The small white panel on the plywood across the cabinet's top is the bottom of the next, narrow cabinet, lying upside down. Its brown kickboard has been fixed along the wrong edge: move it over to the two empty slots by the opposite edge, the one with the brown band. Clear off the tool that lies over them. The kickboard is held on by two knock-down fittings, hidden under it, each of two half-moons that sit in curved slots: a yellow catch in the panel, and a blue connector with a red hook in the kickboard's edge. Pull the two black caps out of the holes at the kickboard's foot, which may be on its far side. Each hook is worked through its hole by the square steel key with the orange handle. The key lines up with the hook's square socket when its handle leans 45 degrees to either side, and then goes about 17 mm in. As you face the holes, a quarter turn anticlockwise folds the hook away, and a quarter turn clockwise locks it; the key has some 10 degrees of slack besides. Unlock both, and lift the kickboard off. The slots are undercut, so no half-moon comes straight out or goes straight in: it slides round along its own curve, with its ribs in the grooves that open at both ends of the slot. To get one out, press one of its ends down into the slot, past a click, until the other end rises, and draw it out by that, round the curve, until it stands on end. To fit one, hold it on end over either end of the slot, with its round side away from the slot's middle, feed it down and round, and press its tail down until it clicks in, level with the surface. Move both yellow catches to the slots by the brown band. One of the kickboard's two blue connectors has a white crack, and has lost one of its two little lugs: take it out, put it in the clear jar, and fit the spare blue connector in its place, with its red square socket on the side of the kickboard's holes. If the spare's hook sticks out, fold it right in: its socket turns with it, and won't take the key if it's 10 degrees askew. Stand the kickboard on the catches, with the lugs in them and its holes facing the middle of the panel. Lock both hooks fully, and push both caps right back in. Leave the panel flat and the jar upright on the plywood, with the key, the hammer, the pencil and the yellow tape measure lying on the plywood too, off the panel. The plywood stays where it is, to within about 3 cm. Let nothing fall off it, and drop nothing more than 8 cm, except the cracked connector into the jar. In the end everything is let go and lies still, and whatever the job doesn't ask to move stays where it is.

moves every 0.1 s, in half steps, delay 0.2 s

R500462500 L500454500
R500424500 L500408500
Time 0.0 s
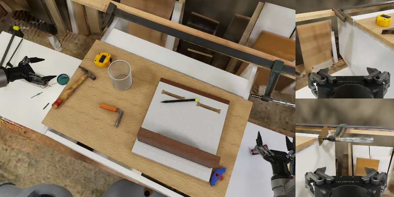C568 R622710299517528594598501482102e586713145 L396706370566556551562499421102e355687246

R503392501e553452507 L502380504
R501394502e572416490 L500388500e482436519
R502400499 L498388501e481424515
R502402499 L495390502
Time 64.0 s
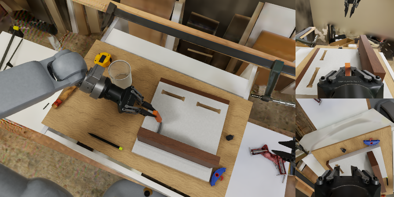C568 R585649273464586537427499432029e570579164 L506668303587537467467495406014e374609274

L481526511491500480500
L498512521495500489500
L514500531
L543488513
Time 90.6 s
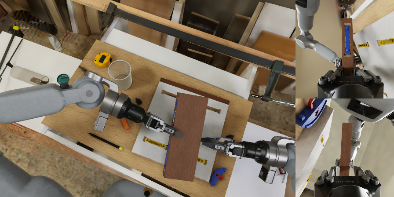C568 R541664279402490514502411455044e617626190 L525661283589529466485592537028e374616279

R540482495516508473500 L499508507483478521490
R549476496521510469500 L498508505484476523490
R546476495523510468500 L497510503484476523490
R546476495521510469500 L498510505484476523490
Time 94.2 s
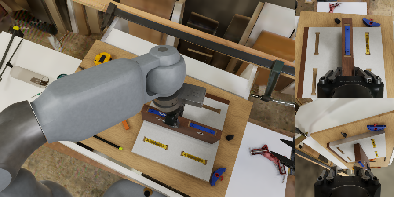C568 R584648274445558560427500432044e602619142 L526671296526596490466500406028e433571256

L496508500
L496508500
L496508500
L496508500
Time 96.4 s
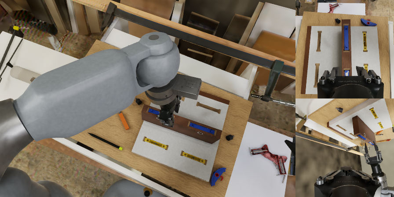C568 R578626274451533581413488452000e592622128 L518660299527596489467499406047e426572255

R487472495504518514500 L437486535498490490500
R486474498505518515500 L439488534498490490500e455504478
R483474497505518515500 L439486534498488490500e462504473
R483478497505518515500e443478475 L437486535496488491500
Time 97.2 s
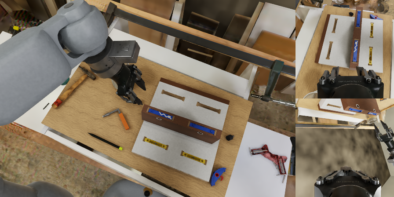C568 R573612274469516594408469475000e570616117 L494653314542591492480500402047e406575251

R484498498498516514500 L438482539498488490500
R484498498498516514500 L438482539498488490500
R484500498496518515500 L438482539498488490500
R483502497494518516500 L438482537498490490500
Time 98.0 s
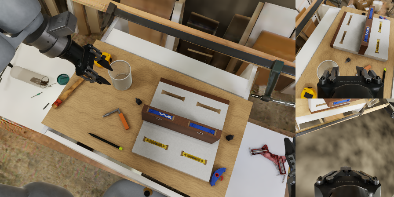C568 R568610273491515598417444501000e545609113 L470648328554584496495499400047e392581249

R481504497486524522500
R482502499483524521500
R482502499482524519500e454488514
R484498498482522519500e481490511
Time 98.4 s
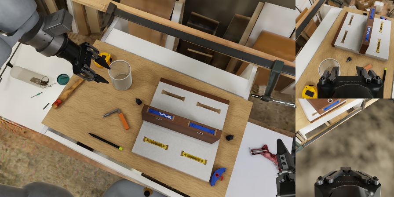C568 R565612272505525597431431521000e528604116 L470648328553584496495499400047e392582249

R476496500483518521500
R482496499480520520500
R485498500479520521500e496470526
R485506500479518521500e531470519
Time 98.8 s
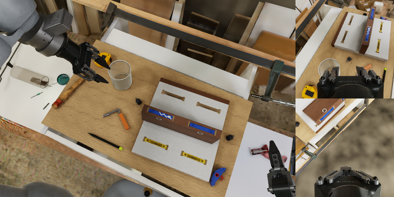C568 R562613272515540591448425541000e520601120 L470648328553584496495499400047e392582249

R477512504479514522500
R481524502478516523500
R485530500477516521500e534462531
R485540500475516522500e558462527
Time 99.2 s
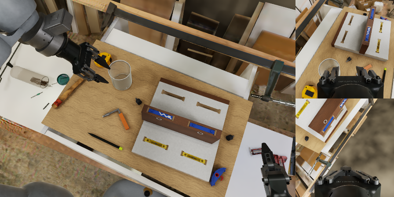C568 R559617271518557581468426559000e521594126 L470648328553584496495499400047e392582249

R476546504476512524500
R479554503475512522500
R485558500475514522500e553464540
R485564500474514525500e575464541
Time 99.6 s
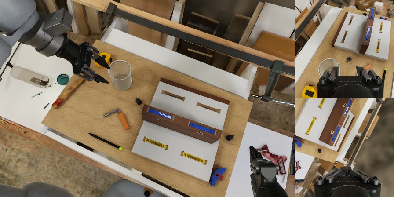C568 R556627270515573567488434574000e527587133 L470648328553584496495499400047e392582249

R478566501475510527500
R481570502474510525500
R485572500475512522500e558470555
R492546501484506514500e563484533
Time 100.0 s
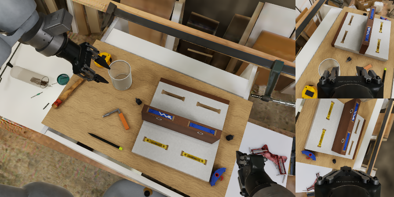C568 R553640270507586551507449586000e536581141 L470648328553584496495499400047e392582249

R485546500485504515500
R484560498480508520500
R490550498482506514500e545486541
R494552496482506514500e555490544
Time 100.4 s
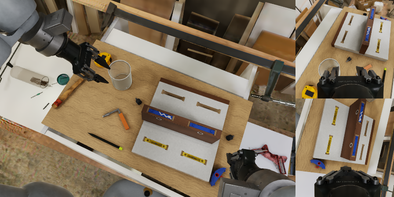C568 R551652269499592539518461591000e544577150 L470648328553584496495499400047e392582249

R485562500480506520500
R488554499483506516500
R490556498483508516500
R491558500481508517500e549496555
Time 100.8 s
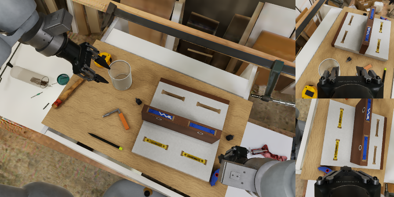C568 R549663268490596528526476594000e552574160 L470648328553584496495499400047e392582249

R493560499481506515500e554500557
R492532501491502509500
R493522503494502507500
R492524501493502508500
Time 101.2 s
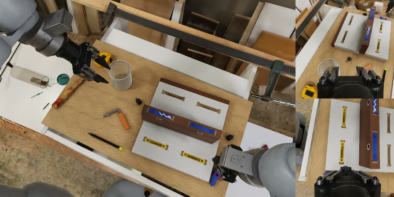C568 R548673268483597518532489594000e559573169 L470648328553584496495499400047e392582249

R496528500493504508500
R498524501494504507500e530506522
R498520501494502507500e528506518
R495516502496500506500
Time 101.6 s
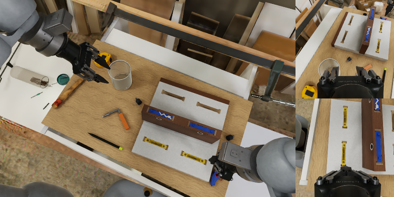C568 R547677268479597514535495594000e562573173 L470648328553584496495499400047e392582249

R495514504497500503500
R497514503497502503500
R496514502495502504500
R499508503
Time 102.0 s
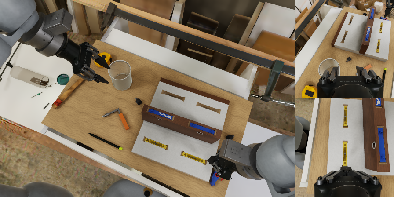C568 R546680268475596511535499593000e565574176 L470648328553584496495499400047e392582249

R501504502e512504503
Re511504500
hold
hold
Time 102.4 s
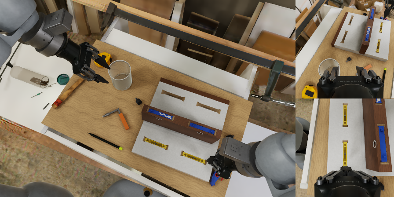C568 R546682268475596509536501593000e566574178 L470648328553584496495499400047e392582249

hold
R495514502
R488530503
R487534499
R490530498498498501500
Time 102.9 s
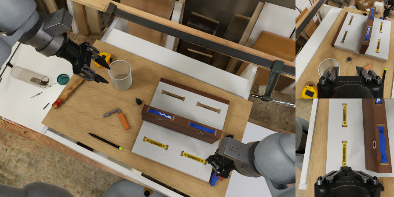C568 R545684268474596510536500593000e567575179 L470648328553584496495499400047e392582249

R491522500
R492518501
R488512503
R484512503
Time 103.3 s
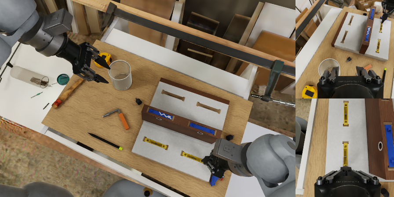C568 R543689269474596510536500593000e568575182 L470648328553584496495499400047e392582249

R482510504e508502512
R480508505e509504511
R479504507
R479502507
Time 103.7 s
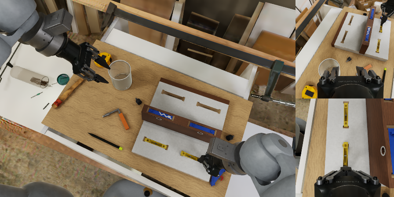C568 R540691269474596509536501593000e568575184 L470648328553584496495499400047e392582249

R491476504500498500527
R504452500500498500527
R501430502502500499522
R494420505502502499514
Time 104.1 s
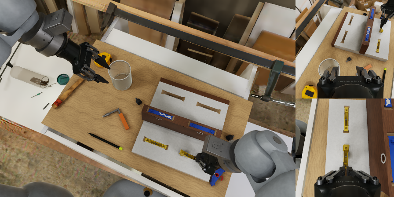C568 R538687270474596508535501594013e567575183 L470648328553584496495499400047e392582249

R495446509e499500483
R500480509e508504494
hold
hold
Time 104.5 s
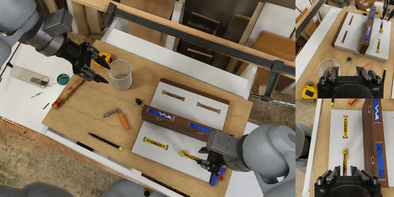C568 R538677270474596509536501593026e566574180 L470648328553584496495499400047e392582249

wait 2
R481510506499500498500
R466518513498500496500
R467518508
R478520505
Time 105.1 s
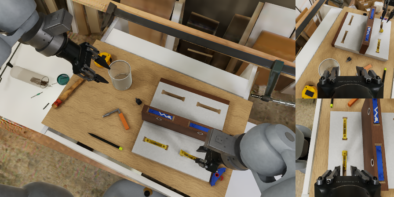C568 R534678272475596509536500593026e565574181 L470648328553584496495499400047e392582249

R485522505499500498500
R487524501
R487518501
R491512500
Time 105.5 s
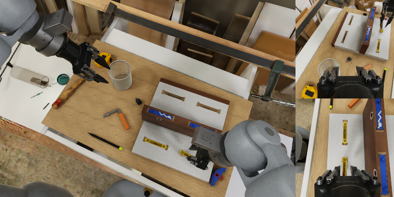C568 R531682273476597509536500593026e563573185 L470648328553584496495499400047e392582249

R496512500
R497516499e512504512
R495518498e512504512
R495516498
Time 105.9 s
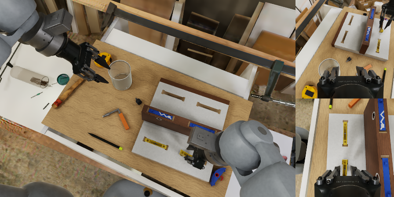C568 R530684274476597509536500593026e563573187 L470648328553584496495499400047e392582249

R497510499499498498473
R499504498499500498473
R499502498499500498483
R499502498500500500489
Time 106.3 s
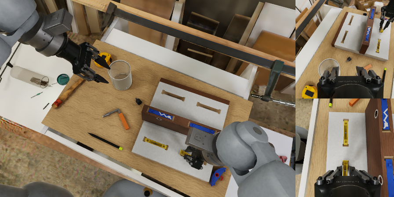C568 R529686274477597508535500594011e565574188 L470648328553584496495499400047e392582249

R499502498500500500489
R499502498500500500489
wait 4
R496494500505500515490
R494490501511500530490
R492486501513500538490
R494486501513502538490
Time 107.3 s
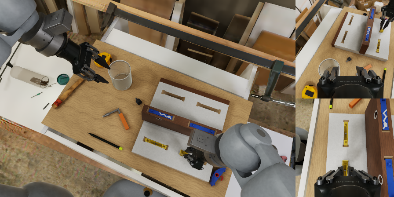C568 R528685274468594512535500594011e570576185 L470648328553584496495499400047e392582249

R496486502513502538490
R496486500513500538490
R498484501513500538490
R498484501513502538490
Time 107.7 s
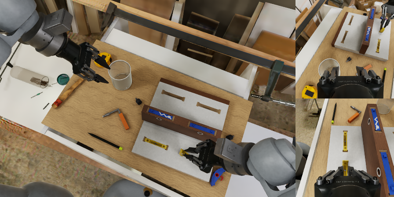C568 R527682274445581521535500594011e586585178 L470648328553584496495499400047e392582249

R500486500513502538490
R502486499515502537490
R504486498513502538490
R504488498513502538490
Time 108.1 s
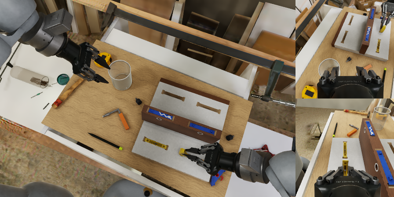C568 R526679275426561528535500594011e598597172 L470648328553584496495499400047e392582249

R500476500508500527490
R496464502503500516490
R499432512505500506490
R507412521
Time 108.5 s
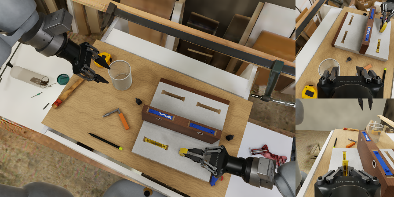C568 R526674275415543532536502593011e605606169 L470648328553584496495499400047e392582249

R517394532507500497490
R519390538509500496490
R526396558511502495490
R531408574513502494490
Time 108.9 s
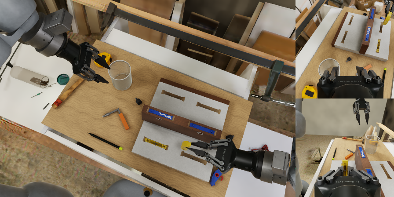C568 R527655279415541532535499594011e603603169 L470648328553584496495499400047e392582249

R535444578513502494490
R534474577513500494490
R534490575511500495490
R522492549507502497490
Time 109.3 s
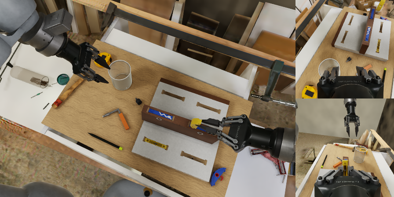C568 R532642293416541536535490593011e600598176 L470648328553584496495499400047e392582249

R520508546505502498490
R523522556509500496490
R530534568508500494490
R521520543505502498490
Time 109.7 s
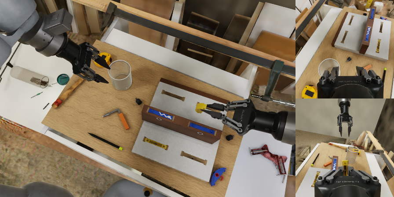C568 R536644303417541538535484592011e600597185 L470648328553584496495499400047e392582249

R515532533504502498490
R514550531505500498490
R517568534504500498490
R512544523
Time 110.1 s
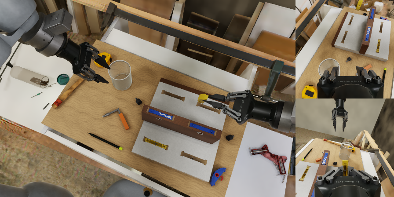C568 R539651311418541540534479592011e601599193 L470648328553584496495499400047e392582249

R512544517501502497490
R510546517
R509552516
R508542512500502500490
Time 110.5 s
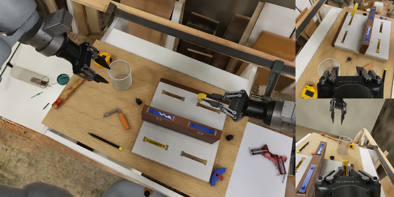C568 R541660315418541541534477591011e602601198 L470648328553584496495499400047e392582249

R509532509
R506526504
R505524502
R505520502
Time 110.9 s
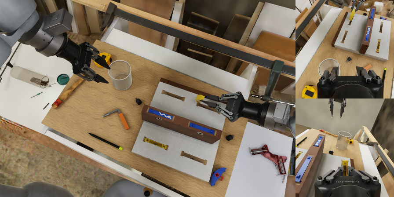C568 R541667317419540542535477591011e603603201 L470648328553584496495499400047e392582249

R505518502
R503516503
R503518503
R503516503
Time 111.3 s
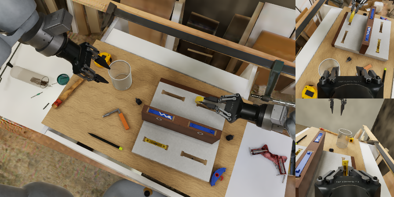C568 R541670317419540542535477591011e604604202 L470648328553584496495499400047e392582249

R505510502
R505504502
R505502502
R505502502
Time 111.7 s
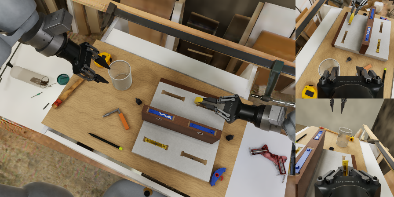C568 R541672317418540542535478591011e604605203 L470648328553584496495499400047e392582249

R505502502
hold
hold
hold
hold
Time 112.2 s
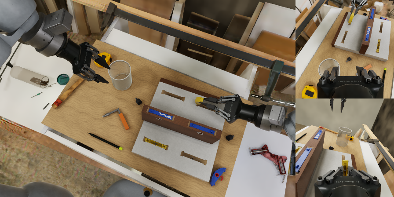C568 R542672317419541542535477591011e604604203 L470648328553584496495499400047e392582249

R500508500500500496505
R501518502498500490500
R497512499499500494500
R496504495
R498502495
R500502496496500502500
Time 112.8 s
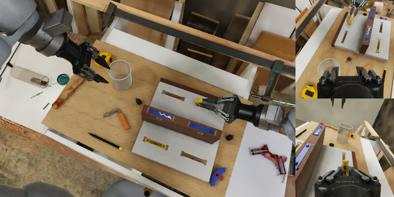C568 R542675317420544541534476591012e603604204 L470648328553584496495499400047e392582249

R500502500489500505500
R502502505483500506500
R501502508481500506500
R501502508481498506500
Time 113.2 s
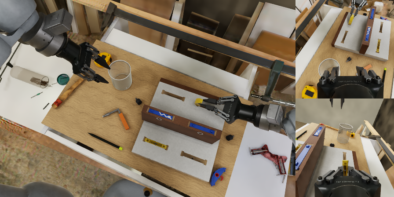C568 R542675317419545539535483592012e603604206 L470648328553584496495499400047e392582249

R504506509482498508500
R506508508482500508500
R505508506487500506500
R502502504
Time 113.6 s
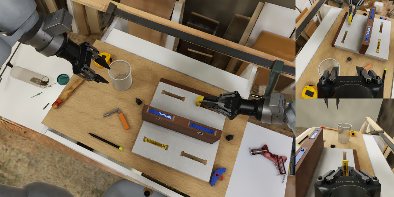C568 R543676319417545533536498593012e602606211 L470648328553584496495499400047e392582249

hold
R498496501
R498496501
hold
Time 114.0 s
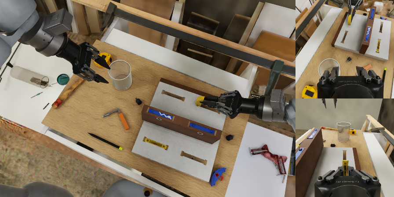C568 R544677319416545531535500594012e601605213 L470648328553584496495499400047e392582249

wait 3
R500506500493500485500
R501512497489500470500
R499512498488498464500
R499514498487500462500
R504518498487500462500
R504514498487500462500
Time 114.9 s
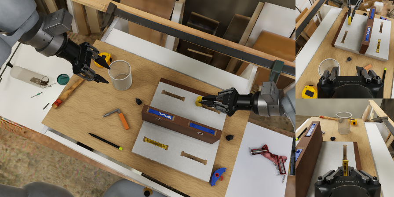C568 R544680319429565526535501594012e593598215 L470648328553584496495499400047e392582249

R507516497485500463500
R507518497485500461500
R509522496485500461500
R511522495485500461500e450482525
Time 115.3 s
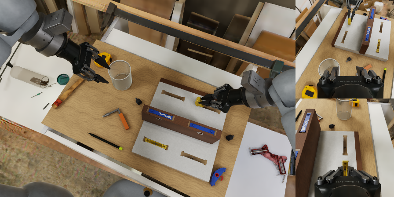C568 R544681319448583520536500593012e581589219 L470648328553584496495499400047e392582249

R513524494485500461500e459492527
R505516498486498465500
R507516497486498465500
R513516494487500462500e453498532
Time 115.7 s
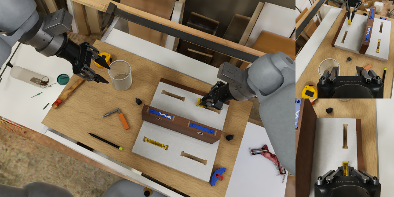C568 R545684318471595511536500593012e570586225 L470648328553584496495499400047e392582249

R509512496491500475500e484504518
R504506498497500493500
R504504498
R504504498
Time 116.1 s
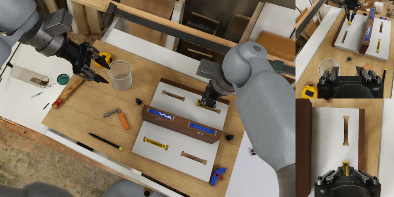C568 R547686318488599505535500594012e564585229 L470648328553584496495499400047e392582249

R504504498
R504504498
R504504498
R504504498
R504504498
R504504498
R504504498
R504504498
R504504498
R504504498500500500514
R504504498500500500511
R500500500500500500508
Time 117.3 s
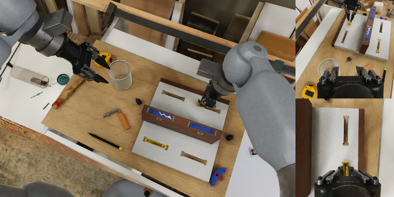C568 R547686318488599505535500594014e564585229 L470648328553584496495499400047e392582249

R498496501
hold
hold
R500478500
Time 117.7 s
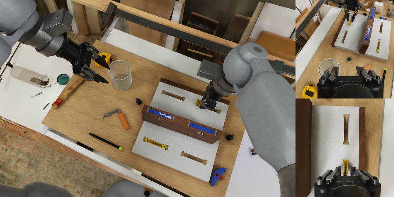C568 R547687317488599505536500593022e564585228 L470648328553584496495499400047e392582249

R502458499
R493448508503500507500e521502488
R482452513504500514500e535510491
R474474511503500512487
